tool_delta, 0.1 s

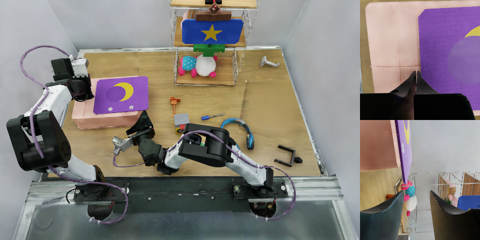R -164 746 435, -41 -2 91, 4 -100 -1, 41. L -402 742 547, -3 75 66, 100 -1 6, 0. Camera 861, -2 87 49, 100 2 0

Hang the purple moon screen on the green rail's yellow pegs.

R498478505503497496499 L528495489500508503500
